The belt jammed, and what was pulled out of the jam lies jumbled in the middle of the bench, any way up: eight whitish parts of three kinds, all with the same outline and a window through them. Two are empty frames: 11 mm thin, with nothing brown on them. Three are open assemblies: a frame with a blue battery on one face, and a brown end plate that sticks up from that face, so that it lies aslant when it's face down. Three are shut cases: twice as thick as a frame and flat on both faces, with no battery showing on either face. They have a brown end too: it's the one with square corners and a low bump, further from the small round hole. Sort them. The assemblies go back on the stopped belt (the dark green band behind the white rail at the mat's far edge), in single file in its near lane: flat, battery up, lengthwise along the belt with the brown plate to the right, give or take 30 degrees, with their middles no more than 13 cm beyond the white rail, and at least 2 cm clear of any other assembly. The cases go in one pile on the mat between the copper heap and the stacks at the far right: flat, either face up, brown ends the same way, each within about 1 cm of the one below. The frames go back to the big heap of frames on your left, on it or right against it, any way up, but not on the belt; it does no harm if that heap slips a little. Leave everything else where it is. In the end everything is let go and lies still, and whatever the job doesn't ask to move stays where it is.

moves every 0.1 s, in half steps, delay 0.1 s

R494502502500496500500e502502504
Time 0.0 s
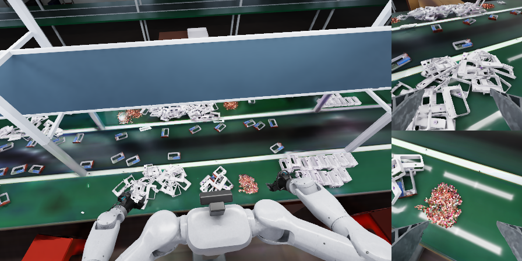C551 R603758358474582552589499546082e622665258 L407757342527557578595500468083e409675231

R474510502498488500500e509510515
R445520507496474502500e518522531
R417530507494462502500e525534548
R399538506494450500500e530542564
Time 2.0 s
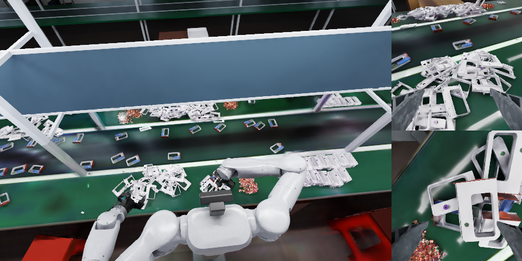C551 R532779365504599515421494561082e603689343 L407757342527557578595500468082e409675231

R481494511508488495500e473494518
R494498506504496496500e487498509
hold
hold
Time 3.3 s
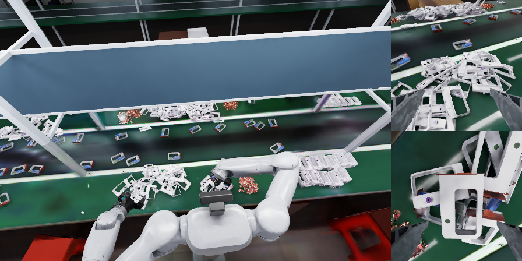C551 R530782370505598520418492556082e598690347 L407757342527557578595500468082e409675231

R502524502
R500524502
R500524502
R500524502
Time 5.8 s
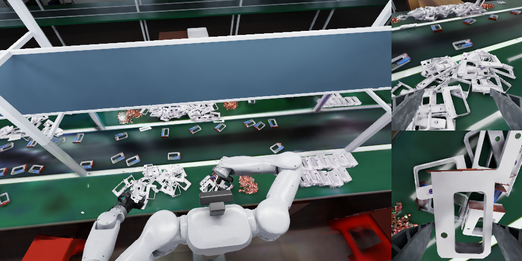C551 R532779372505598520417493556064e600688346 L407757342527557578595500468082e409675231

hold
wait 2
R510504507498504500490e504500496
R537514524494514500490e513502491
R575526549490526497490e525502482
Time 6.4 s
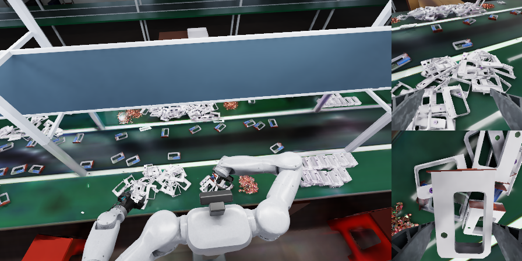C551 R533779373505598519418493557064e601688345 L407757342527557578595500468082e409675231

R618536565488538497490e536504472
R654540570486546499490e544504463
R686542564484554501490e547504455
R707538555486560503490e547502451
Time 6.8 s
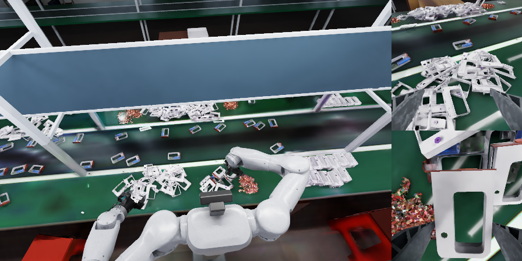C551 R557786385508599507436500577064e607689339 L407757342527557578595500468082e409675231

R718530540490560505490e545502449
R719520522496558506490e543500447
R708510505500554506490e539498448
R681502493502546506490e531498456
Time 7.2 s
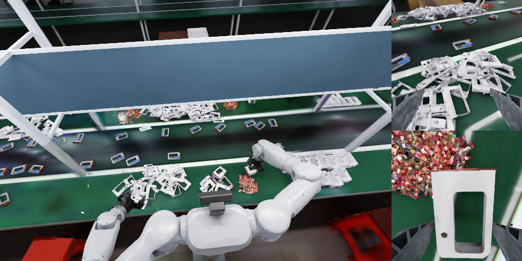C551 R597790393503600499470502595064e616689330 L407757342527557578595500468082e409675231

R643498489504536504490e522498465
R589500487502522502490e513500479
R539502492500510500490e507500490
R510502497
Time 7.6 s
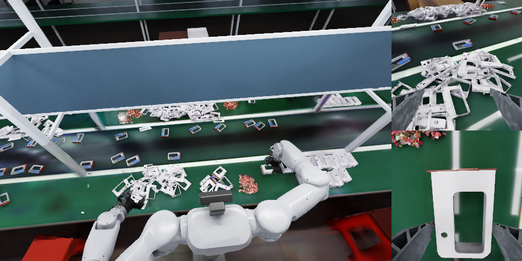C551 R621790391500600500492500600064e620689324 L407757342527557578595500468082e409675231

hold
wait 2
R502510498
R502516498
R502522500
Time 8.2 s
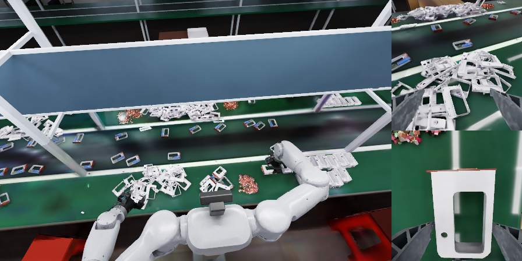C551 R622791391500600500492500600064e620689324 L407757342527557578595500468082e409675231

R500524500
R500526498500498498490
R500526496
R502526496
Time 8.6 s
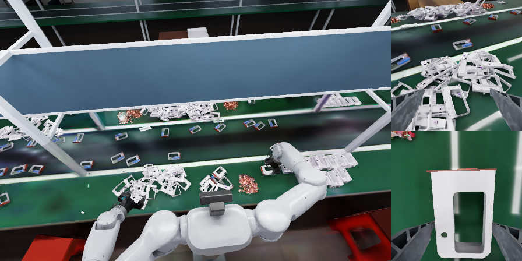C551 R622795392500600501492499600064e619691325 L407757342527557578595500468082e409675231

R502526498
R500524498
R500524498
R500520498
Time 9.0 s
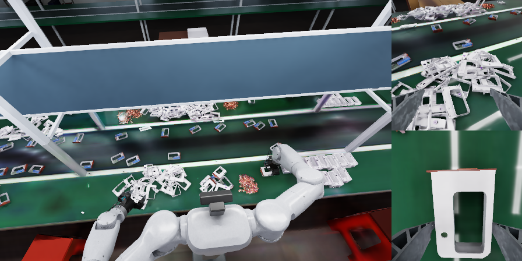C551 R622799392500600501492499600064e617693327 L407757342527557578595500468082e409675231

R500518496
R498510498498500498514
R500506498498500498512
R500502500500500500509
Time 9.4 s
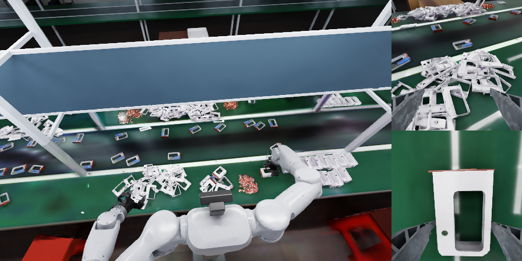C551 R622802391501600500492500600070e617694328 L407757342527557578595500468082e409675231

hold
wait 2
R500490498
R500480498
R500452500
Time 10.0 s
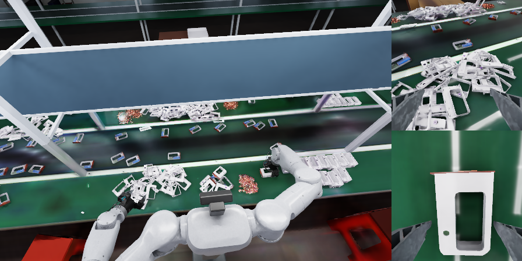C551 R622801391501600500492500600075e617693327 L407757342527557578595500468082e409675231

R498428502
R492416507502500500506
R488416507504500500506
R490438507504500500505
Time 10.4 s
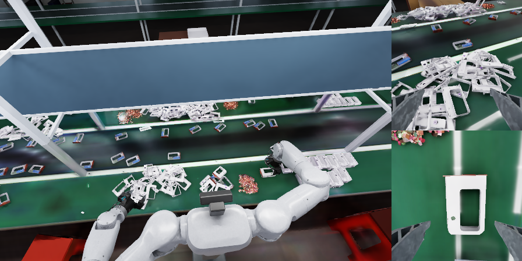C551 R621788390501600499492501600079e620688323 L407757342527557578595500468082e409675231

R494458506
R498480504
R500490504
R502496502
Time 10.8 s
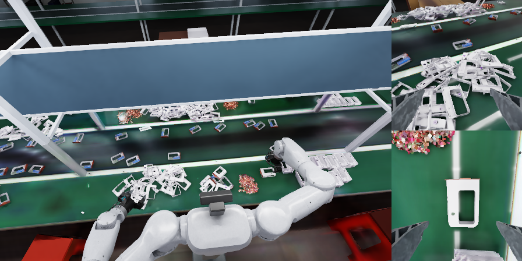C551 R620781391501600500492500600082e622686320 L407757342527557578595500468082e409675231

hold
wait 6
R482502507498496502500e493502512
R436510524496482508500e480506537
R369522542495464514500e458512568
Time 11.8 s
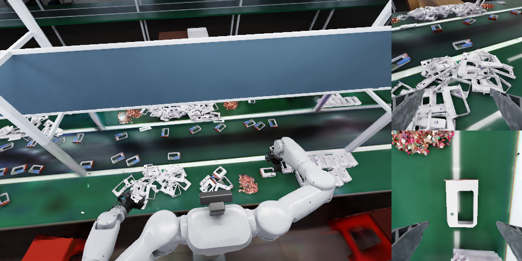C551 R615781393499600499487501599082e619686325 L407757342527557578595500468082e409675231

R311532546493452520500e434518590
R269536536489442523500e414524601
R251538515486438525500e396530600
R246534492486440527500e388532587
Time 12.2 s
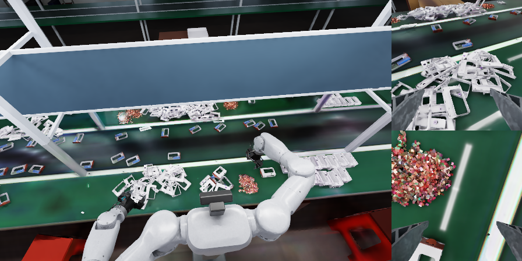C551 R573787400485598490452502588082e606690340 L407757342527557578595500468082e409675231

R269528474488446525500e394532568
R316520465491458521500e411526547
R384512471493474514500e440518526
R453506487496488504500e471508512
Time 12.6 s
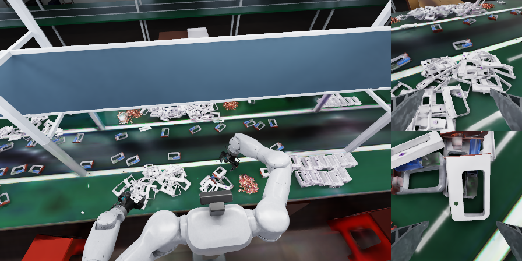C551 R539790395475594478430498571082e590694350 L407757342527557578595500468082e409675231

R488504495
R496502500
R496502498
R498502498
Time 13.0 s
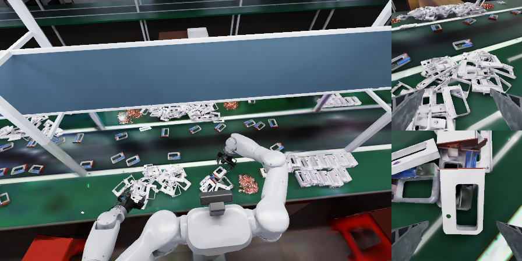C551 R536791395476594476427498569082e587695352 L407757342527557578595500468082e409675231

R498502498
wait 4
R498508498
R496514496
R496520496502500502500
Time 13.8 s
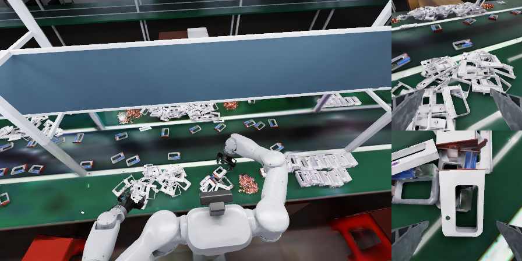C551 R535792394475594476427498569082e587696352 L407757342527557578595500468082e409675231

R498522496
R500524494
R498524494
R496522494
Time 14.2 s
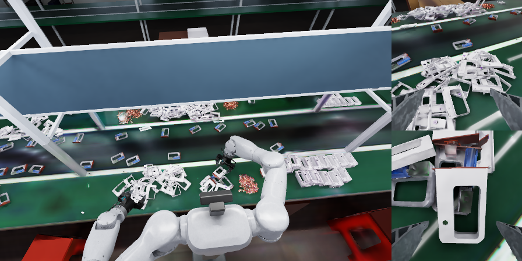C551 R534796394474594477427497569082e586698351 L407757342527557578595500468082e409675231

R496522494
R498518496
R498516496
R500508498500498500468
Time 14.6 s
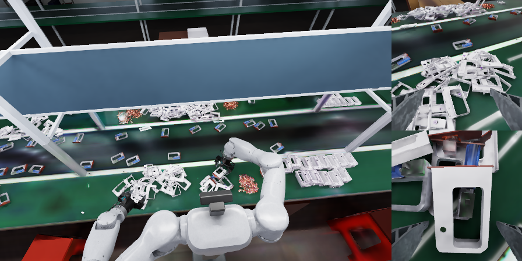C551 R533800393474594477427497569082e585700352 L407757342527557578595500468082e409675231

R500504498500498500468
R502502500500500498481
R502502500500500498487
R502502500500500500487
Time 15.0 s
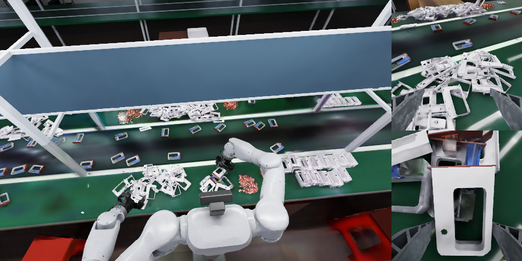C551 R533800392474594476427497568063e585700352 L407757342527557578595500468082e409675231

R502502500500500500487
R502492500
R502484500
R504458500
R504436502
R516428507
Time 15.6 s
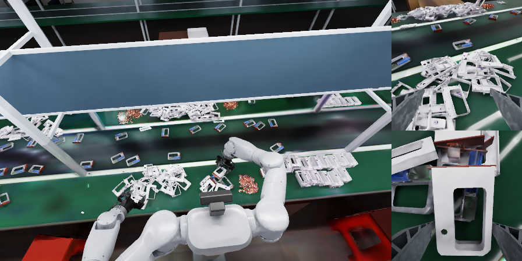C551 R534795391475594476427498568063e587697351 L407757342527557578595500468082e409675231

R526430508
R526450506
R518466505
R508484502
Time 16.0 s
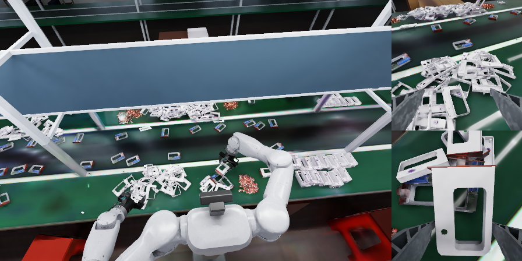C551 R538784392475594476427498568063e593691350 L407757342527557578595500468082e409675231

R502490504
R498494502
R498494502
R498496502
R498496504
R498496502
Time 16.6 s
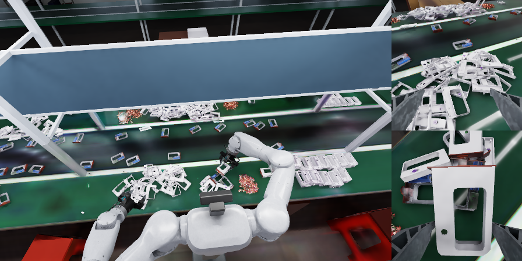C551 R538783392474594476427497568063e593691349 L407757342527557578595500468082e409675231

hold
hold
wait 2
R537506512502510496490e512496493
R640522539507534484490e542486477
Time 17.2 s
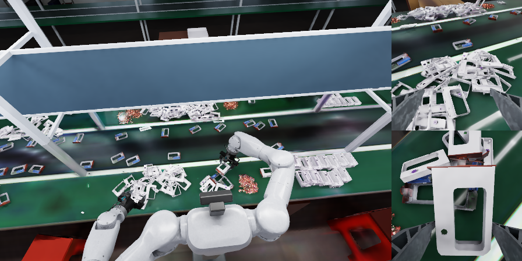C551 R540783393474594477428497569063e596690348 L407757342527557578595500468082e409675231

R771534555512562471490e575476451
R706522535507544478490e554482463
R746514511510552475490e561482450
R808512485514566469490e572480432
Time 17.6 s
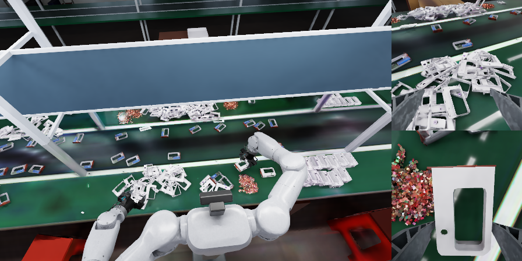C551 R578788400483598490452501588063e605687341 L407757342527557578595500468082e409675231

R746508475508550474490e555486445
R689500458505538480490e541492452
R644498465505530484490e530494464
R606500466501522488490e520498473
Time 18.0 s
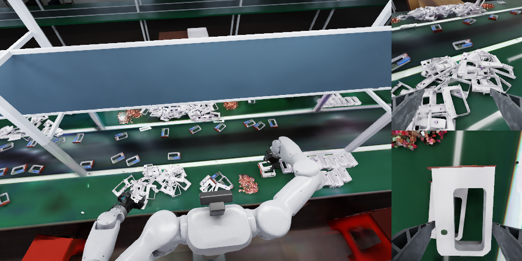C551 R623789396497600499483500599063e614684332 L407757342527557578595500468082e409675231

R524500493
hold
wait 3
R494504500
R488508497
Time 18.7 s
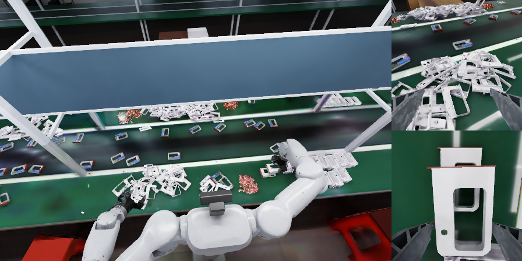C551 R631789393500600500489500599063e616684329 L407757342527557578595500468082e409675231

R482512495
R482514495
R482514493
R480514493
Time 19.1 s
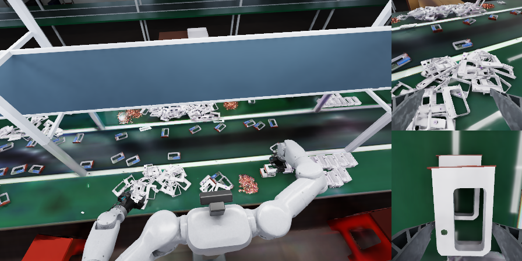C551 R628791393500600500489500599063e616684330 L407757342527557578595500468082e409675231

R480514493
R482514493
R486518495
R490522495
